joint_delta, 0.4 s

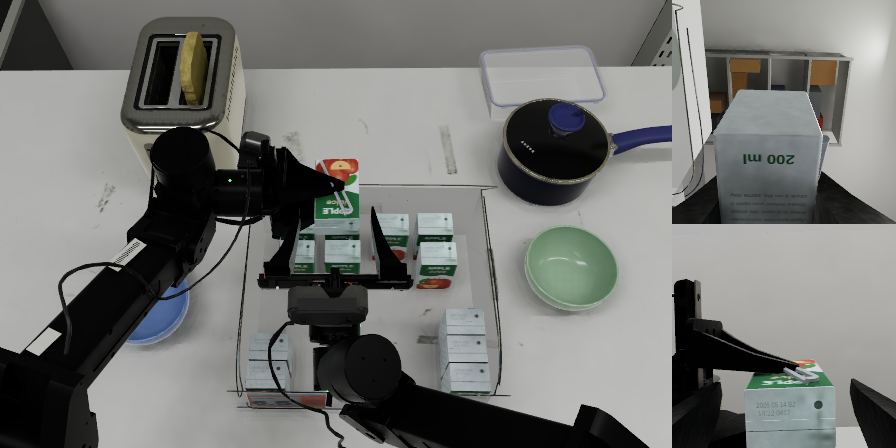R joints 61 106 63 69 56 -22, 349 13 268, 96 -1 27, -1 -100 -1, 81. L joints -18 103 79 27 72 -91, 382 11 260, -3 -100 -1, 4 -1 100, 36. Camera -24 6 898, 50 1 -87, 0 -100 -1

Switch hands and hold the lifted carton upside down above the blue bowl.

R522454508358546557501 L535518533485499606489
